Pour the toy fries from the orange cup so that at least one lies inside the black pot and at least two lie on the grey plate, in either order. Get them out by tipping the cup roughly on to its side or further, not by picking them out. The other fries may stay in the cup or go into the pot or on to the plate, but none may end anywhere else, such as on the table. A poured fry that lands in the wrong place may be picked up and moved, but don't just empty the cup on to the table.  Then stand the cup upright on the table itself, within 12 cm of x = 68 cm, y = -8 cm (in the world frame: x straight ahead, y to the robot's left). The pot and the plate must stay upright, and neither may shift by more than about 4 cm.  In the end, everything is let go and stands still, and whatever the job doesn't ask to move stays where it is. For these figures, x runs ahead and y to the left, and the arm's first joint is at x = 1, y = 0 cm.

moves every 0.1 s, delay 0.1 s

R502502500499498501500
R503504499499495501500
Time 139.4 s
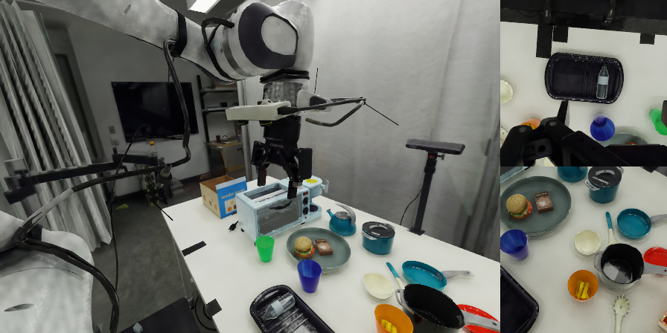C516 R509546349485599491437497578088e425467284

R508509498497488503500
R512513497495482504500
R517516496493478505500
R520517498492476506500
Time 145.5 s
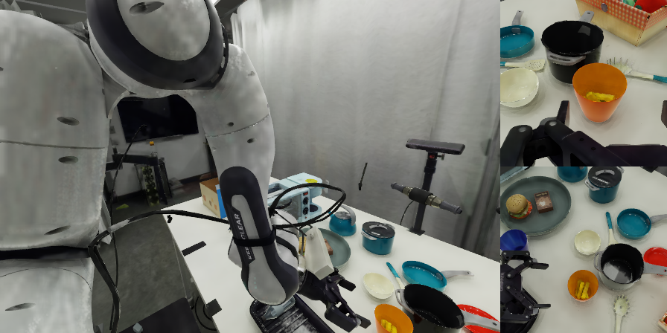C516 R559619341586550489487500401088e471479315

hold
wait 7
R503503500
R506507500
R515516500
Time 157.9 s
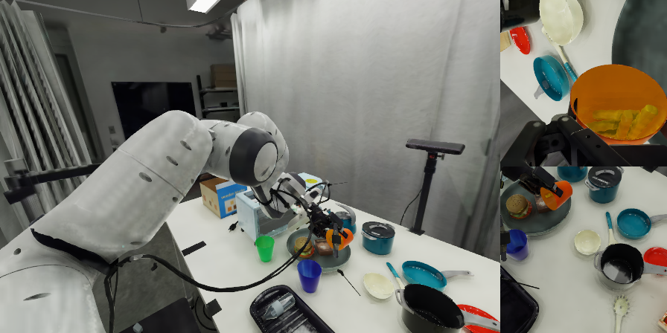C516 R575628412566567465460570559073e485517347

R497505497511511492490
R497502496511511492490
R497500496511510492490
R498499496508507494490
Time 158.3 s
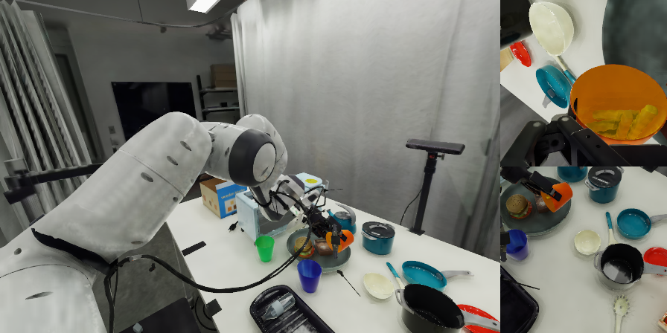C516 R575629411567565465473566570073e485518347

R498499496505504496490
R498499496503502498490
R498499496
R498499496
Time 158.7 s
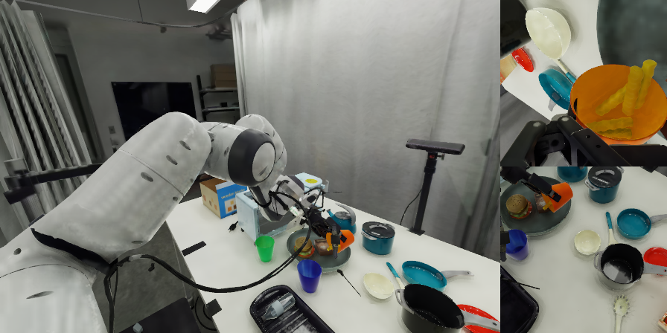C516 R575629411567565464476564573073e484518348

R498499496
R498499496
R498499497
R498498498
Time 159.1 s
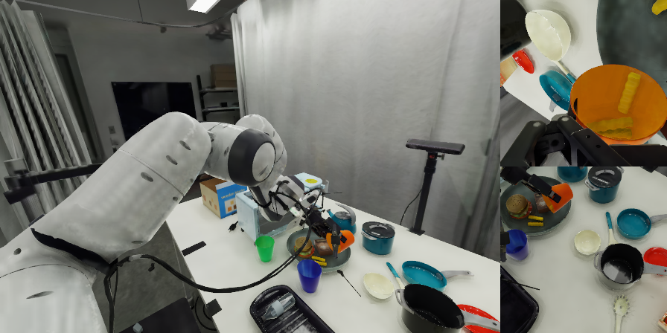C516 R575630411567565464478564574073e484518348

R499497499
R499496499
R499496500
R499496500
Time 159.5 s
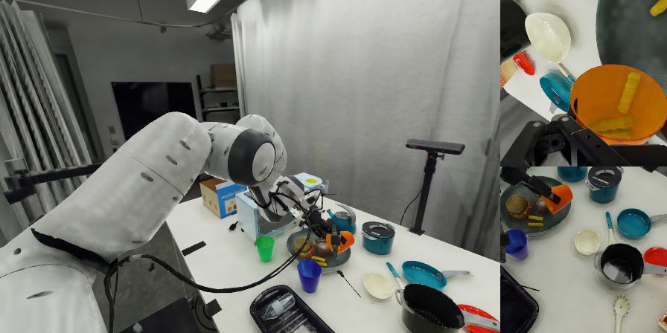C516 R575630410567565464478564574073e484518347

R500496500
R500496500
R500496500
R500496500
R499496500
R500496501
R500497501
R500498501
hold
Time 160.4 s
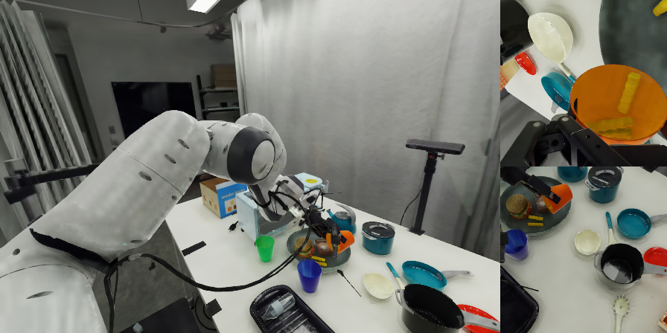C516 R574629410567565464478564574073e484517347

hold
hold
R501500502
hold
hold
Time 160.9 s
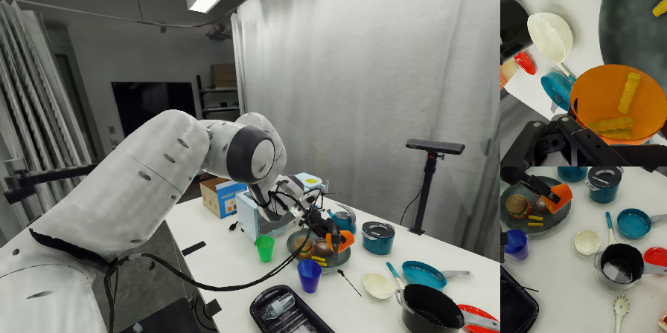C516 R574629410567565464478564574073e484516347

hold
R501494502497496501490
R502489502494493503490
R504481500489489506490
R506475499485485509490
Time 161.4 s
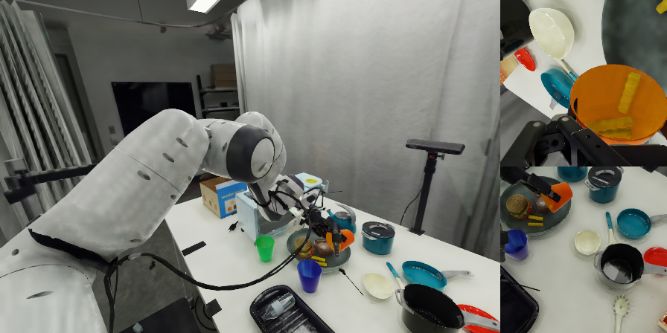C516 R575627411568564465473566570073e484515347

R511471492482484511490
R515470484481484512490
R520474473482487512490
R522479466483489512490
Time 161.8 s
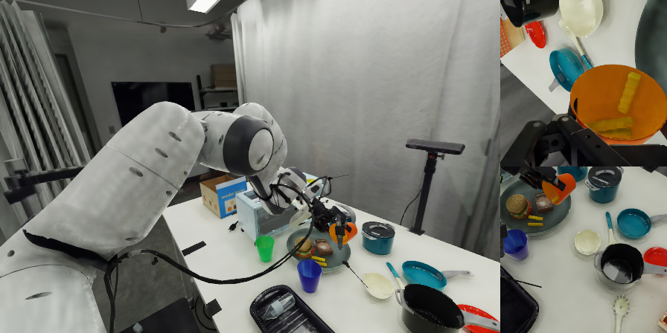C516 R580617408569563466458574553073e484511344

R520484465486491511490
R520489464489494510490
R520492464492495509490
R521494464493496508490
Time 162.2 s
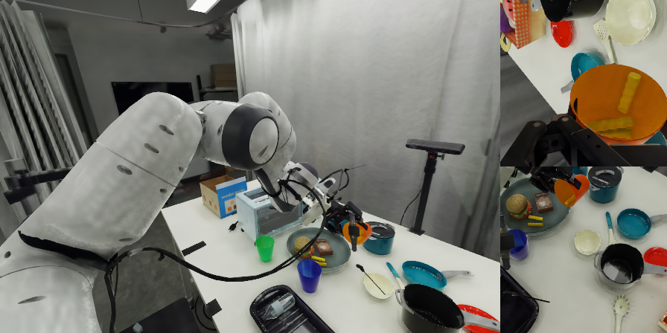C516 R588612397567563462450577540073e486507339

R523497462494497507490
R524498461496499506490
R524499462497499506490
R524500462498500505490
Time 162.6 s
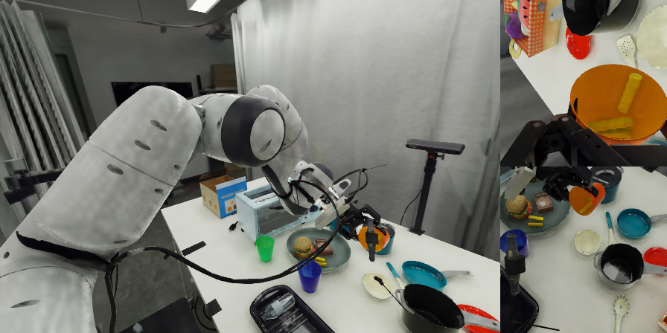C516 R596611385566564460448577536073e489505334

R524500462499501504490
R523500463499502503490
R523501463501503502490
R524501463502504501490
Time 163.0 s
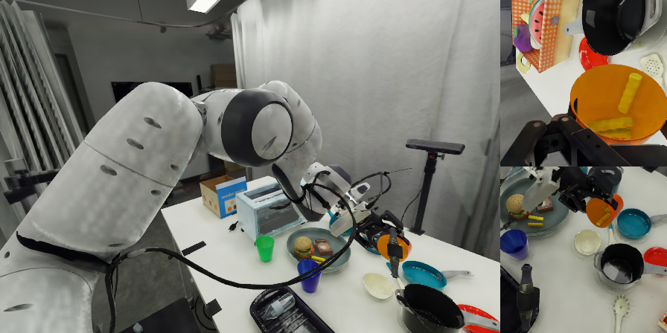C516 R604611373564564457448577538073e492504330

R524502463503505501490
R523503462505507499490
R521504465507509498490
R518505470508510497490
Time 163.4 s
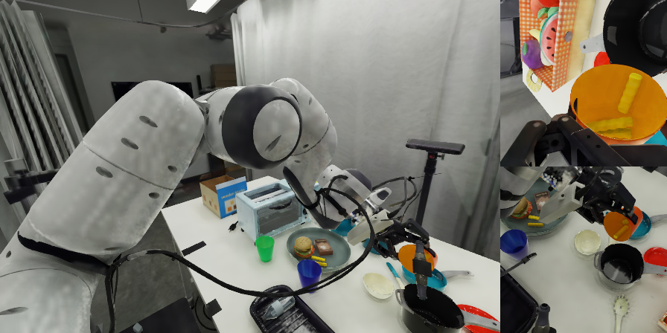C516 R612611360562564455452576544073e494504326

R513505479507508497490
R510506484508508497490
R508507488508508497490
R507508489508508497490
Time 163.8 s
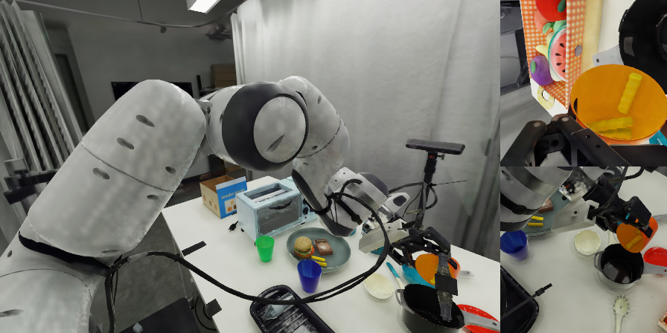C516 R615611353562564455460575552073e495504324

R507508490507507498490
R506508492507506498490
R506508494506505499490
R505508495506506499490
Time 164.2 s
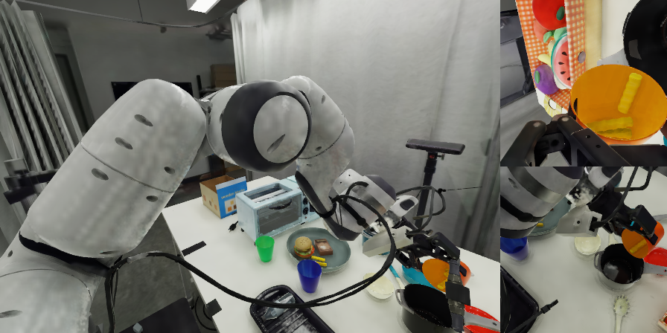C516 R617612350561565455466573559073e496504323

R505508495506506498490
R505509495506506498490
R504509497505505499490
R504508499503503500490
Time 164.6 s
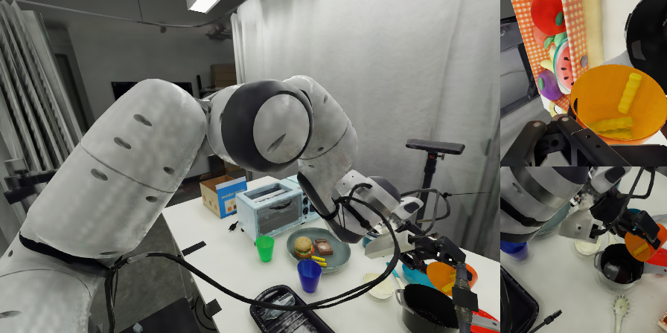C516 R618612348561565454471572563073e496504322

R503508501502502501490
R503508502
R503508502
R503508502
R503508502
R503507502
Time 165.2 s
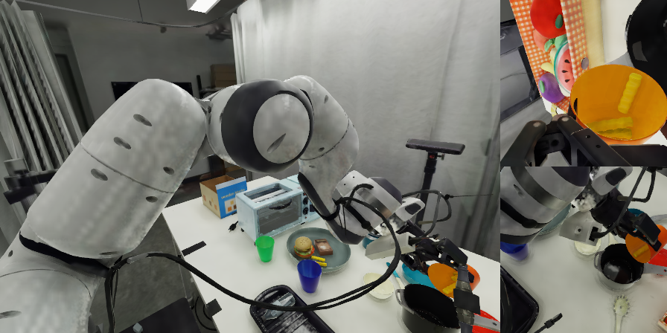C516 R618613347560565454472571564073e496505322

R504506503
R504504504
R504502504
R504501504
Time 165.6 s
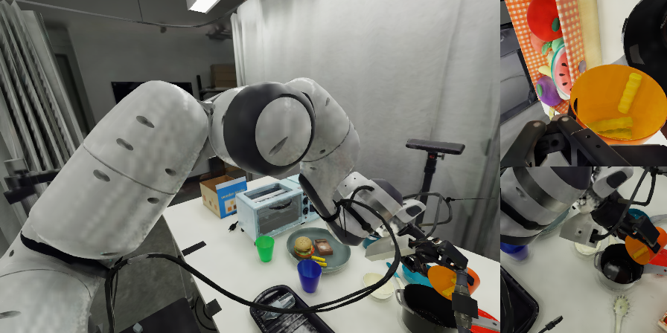C516 R618614347560566454472571565073e497505322

R503501504
R503501503
R502501502
hold
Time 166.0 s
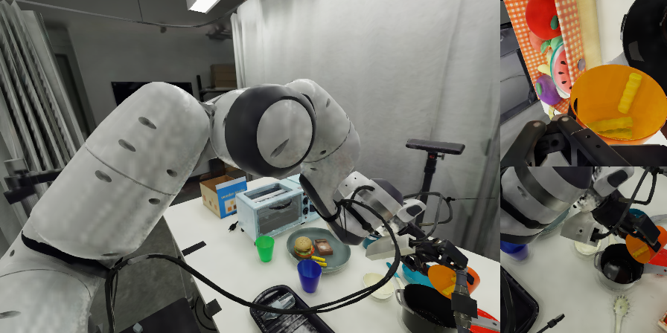C516 R618614348560566454472571565073e497506322

hold
hold
hold
hold
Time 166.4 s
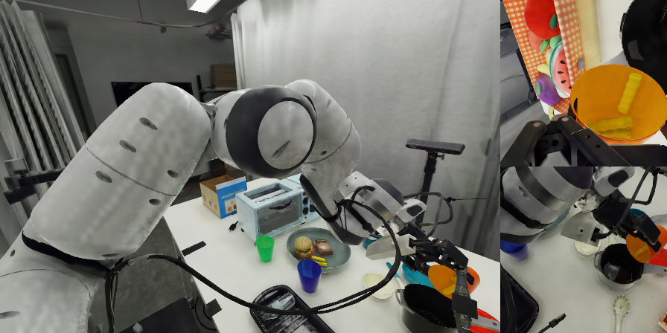C516 R619614348560566454473570566073e497506322

R498500499504504497490
R496500497508510492490
R495500496512514489490
R493500496513516486490
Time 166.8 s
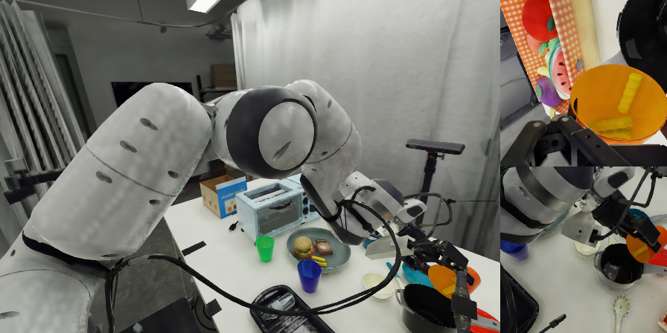C516 R619614348560566454480567571073e498506322

R491500495513517485490
R490500494513517483490
R489498495512516482490
R489497495511516481490
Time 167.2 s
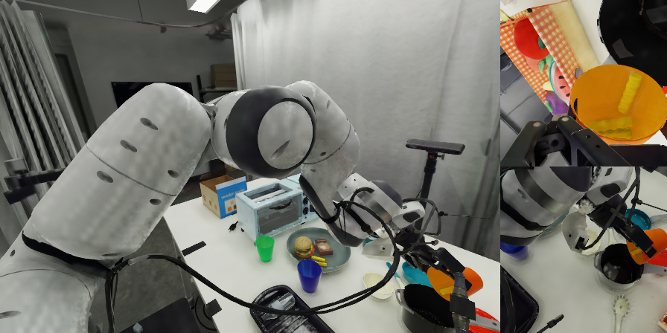C516 R617616347560565453502557582073e497506323

R489495495511515480490
R489492494511515480490
R489491493511515480490
R490489492511515480490
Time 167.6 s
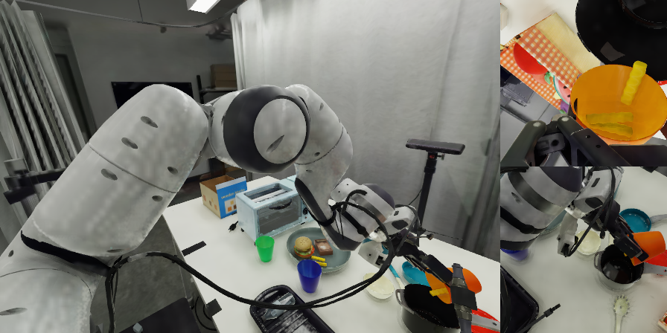C516 R615617348563561452524544587073e496506325

R491489492507511485490
R492488492503506490490
R493488492500503493490
R494487492499502494490
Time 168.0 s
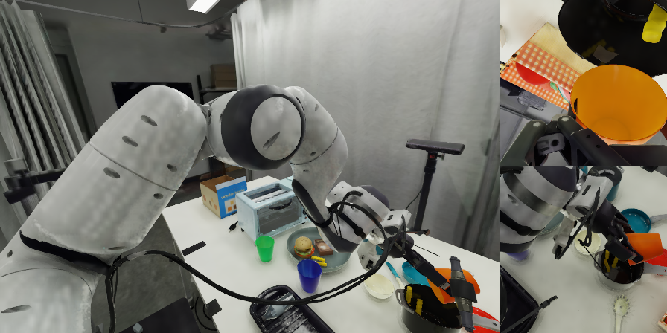C516 R615617348564559451534535587073e495506327

R494488492498502495490
R493488492498501496490
R493488493498501496490
R493488493498501496490
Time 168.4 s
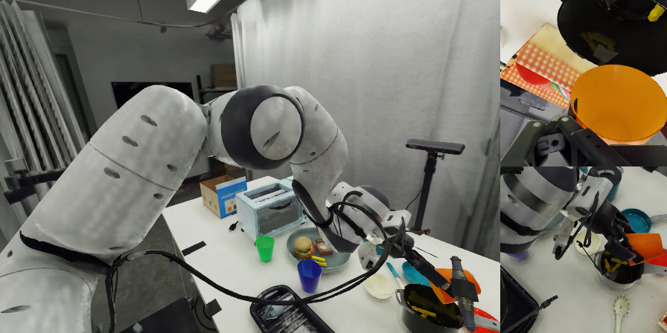C516 R615617348564559451535534587073e495506327

R493488493498501496490
R493488493498501496490
R493488493498501496490
R493489493498501497490
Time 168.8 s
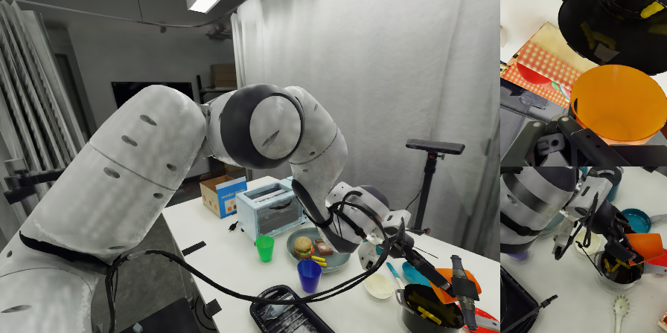C516 R615616347565558451536534587073e494505327

R494491495
R496495497
R499497498
R500499498
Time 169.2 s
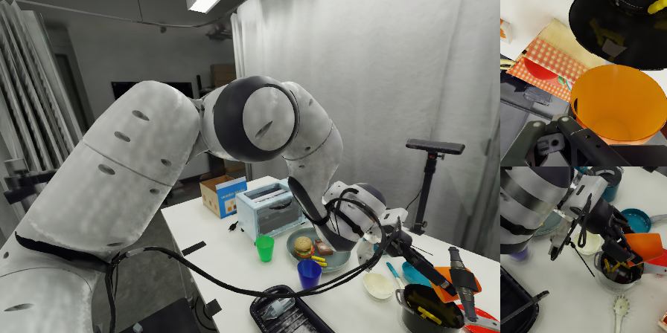C516 R613614346566556450537534586073e493504327

hold
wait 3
R500494500497497500490
R500489500495494502490
R499482500493491503490
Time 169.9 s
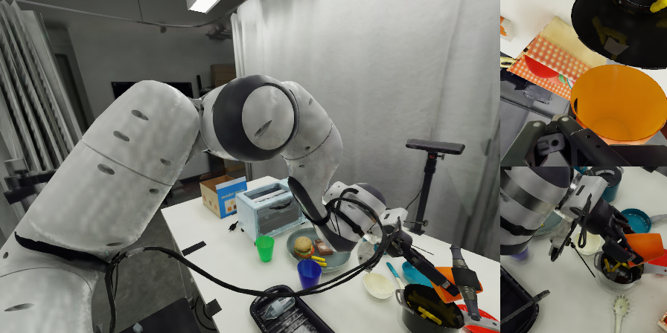C516 R614613346567555450536535586073e492503327

R499477500491488505490
R499482500478478516490
R498490500465470526490
R498497501456464533490
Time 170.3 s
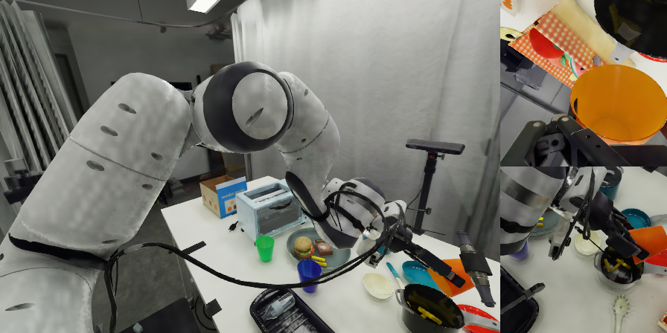C516 R613607345569553451516555582073e491500326

R499501501452461535490
R500503502450460536490
R500502502449459537490
R500502502449459537490
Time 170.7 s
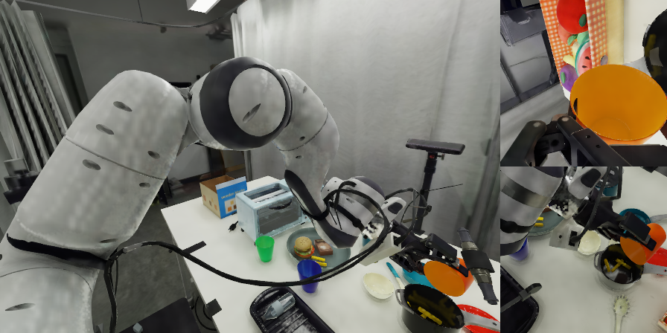C516 R613607345570553452465584541073e490499326

R501502502449459537490
R492502504459466529490
R484502506470472521490
R476502507477476516490
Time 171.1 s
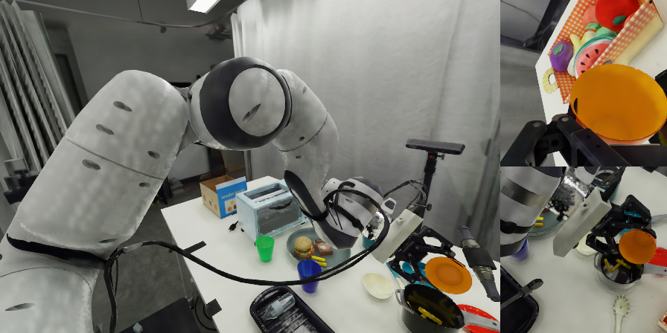C516 R612607346571552453436575486073e489498326

R471501508481478513490
R469500510483478512490
R469500511484478512490
R469501511485478511490
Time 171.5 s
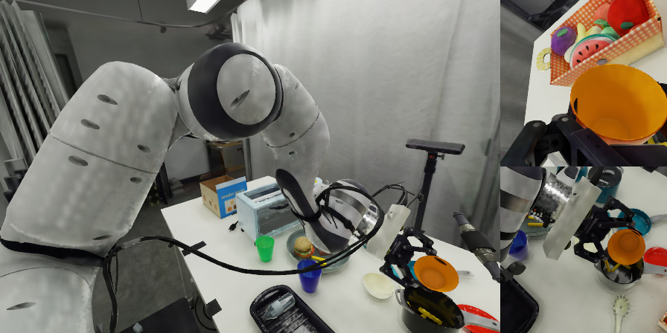C516 R604608348575551458434563458073e486494325

R469501510485478511490
R469502510484479510490
R469502510484479510490
R469503511484479510490
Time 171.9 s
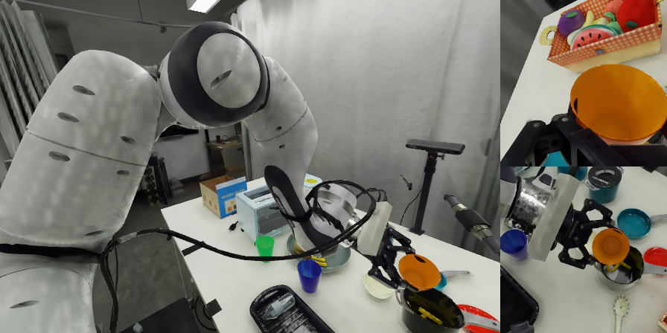C516 R596609350579550465441548435073e482490324

R470503511484479509490
R470503510483479509490
R470504510483479508490
R471505510483479508490
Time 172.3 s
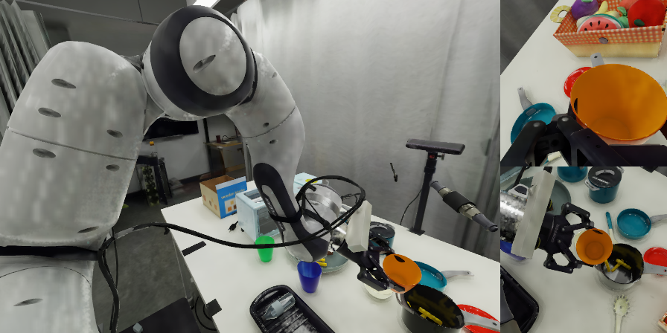C516 R587610352582549472453532418073e478487323

R471506510483479508490
R472508510482479507490
R473510510482479506490
R478522509485482505490
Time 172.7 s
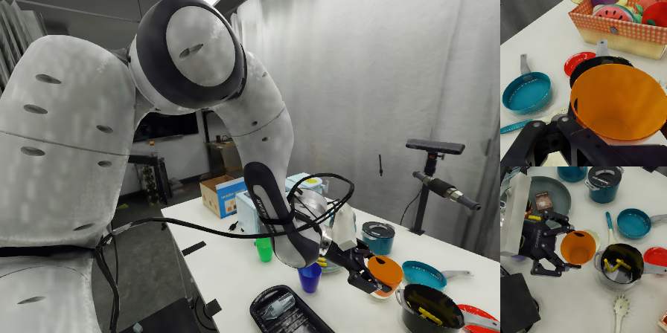C516 R578613354585549481471514405073e476485323

R484533507487485504490
R492534505490489503490
R499538504493493502490
R504538504496496501490
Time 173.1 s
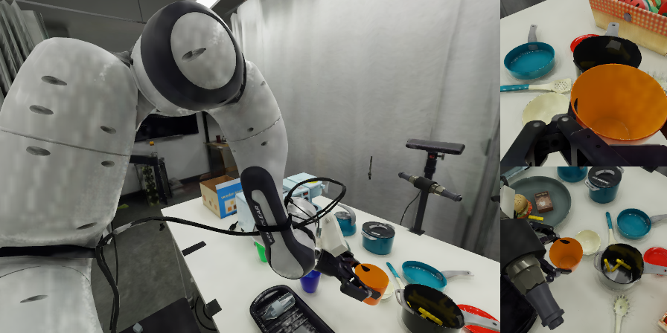C516 R573620355586550486483502401073e476486325

R506536505498498501490
R508533508
R508529509
R508525510501499500490
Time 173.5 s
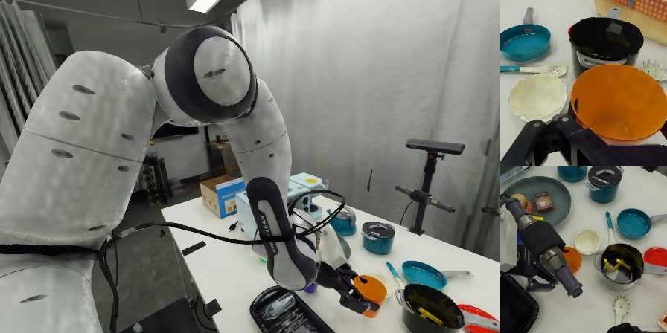C516 R572628354585550486485499401073e479491328

R508522510
R507520509
R507519509
R506518509
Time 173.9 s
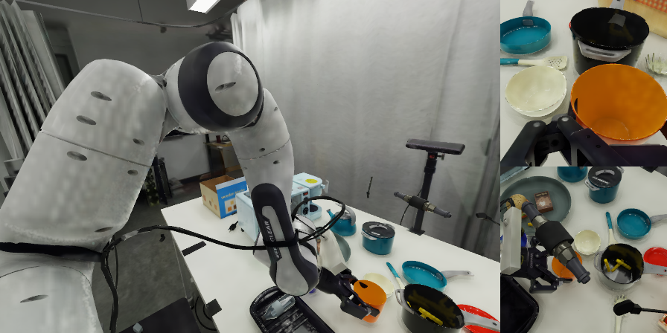C516 R573632354586550487486499401073e481494330

R506518509
R506516509
R506513508
R505511508
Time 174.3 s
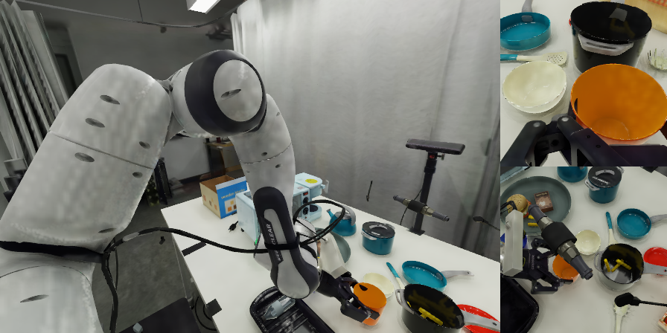C516 R573634354586550487486499401073e482495331

R505510508
R505509508
R505509508
R505509508
R505509508
R504509507
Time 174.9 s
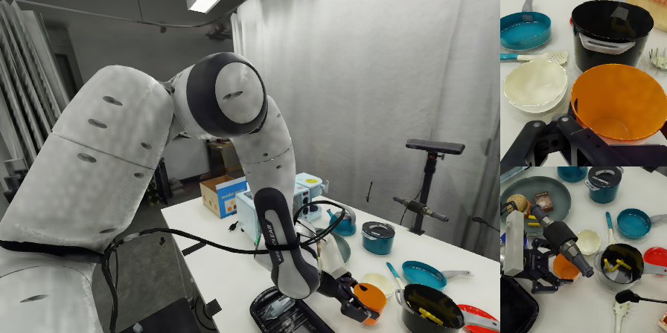C516 R573635355586550488486500401073e483496332

R503507504
R502505501
R502501499
hold
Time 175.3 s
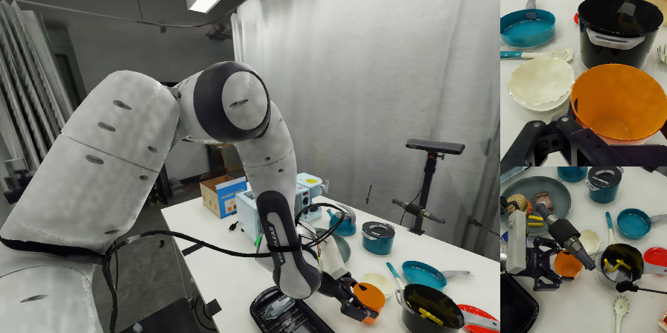C516 R574637357586550488486500401073e483498333

R500500498
R500500497
R500500497
R500500497
R499500497
R499500498
R499500498
R499500498
R499500498
R499500498
R499500498
R499500498
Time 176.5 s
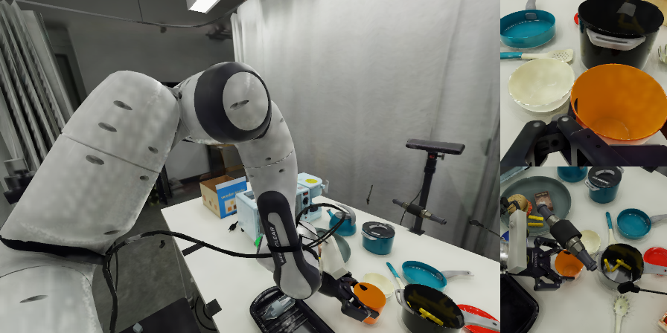C516 R575637357586550488486501401073e484498333

R499500498
R499500498499500501516
R499500498499500501516
R499500498499500501516
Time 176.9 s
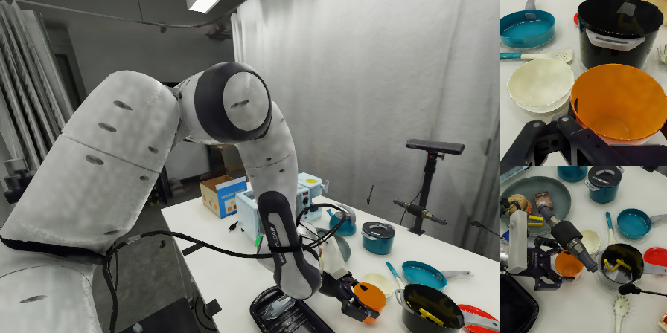C516 R575637356586550488485501401079e484498332

R498500499499500501510
R498500500
R497500501
R498500501
R498500501
R498500501
R498500501
R498500500
R490494501
R482488502
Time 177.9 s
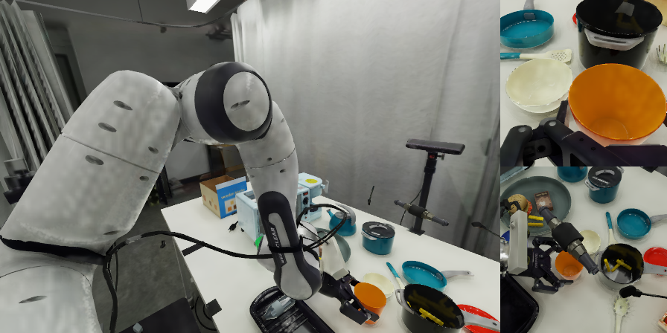C516 R574637356586550488485501401088e483497332

R471473504
R462457505
R461440504
R462430502
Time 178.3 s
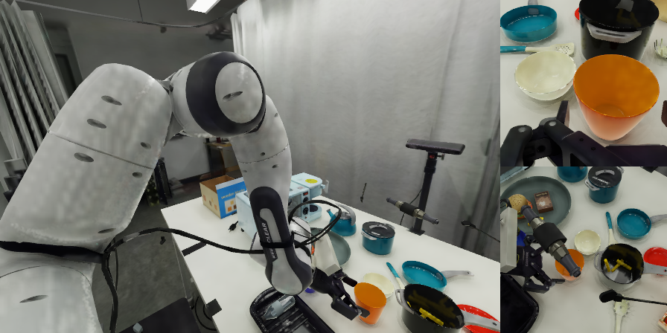C516 R567632359585552488486501401088e479492329

R468425498
R473425495
R479438494
R483452494
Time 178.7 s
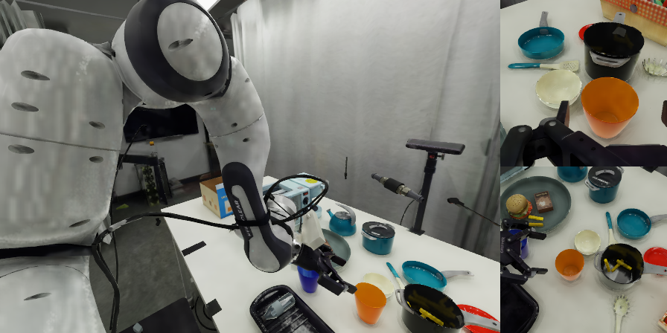C516 R561613360586550488486500401088e469481322

R486471494
R489484496
R491492497
R493495499
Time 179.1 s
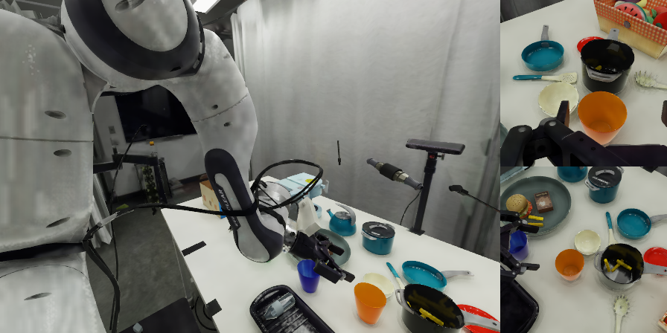C516 R559607359586550488486500401088e464476317

R494496500
R495495500
R495495500
R495495500
R495495500
R495495500
R495495500
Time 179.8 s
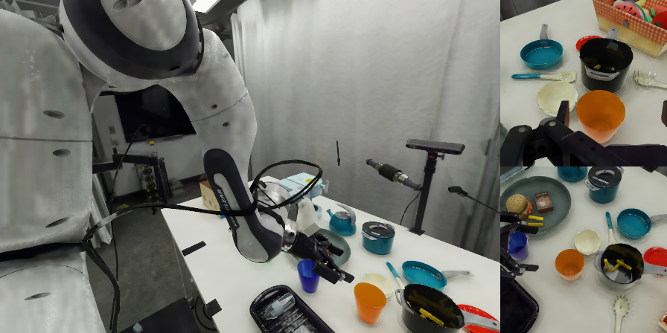C516 R558607359586550487486500401088e463476317

R497495500
R499497499
R500498498
R500499497
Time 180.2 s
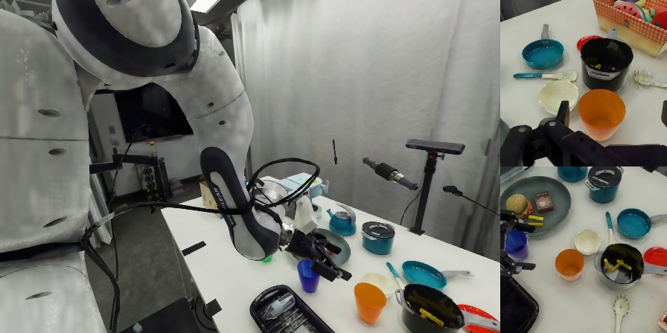C516 R557606359586550488486500401088e462475316

R500499497
R501499498
R501499498
R501499498
R501499498
R501499498
R501499498
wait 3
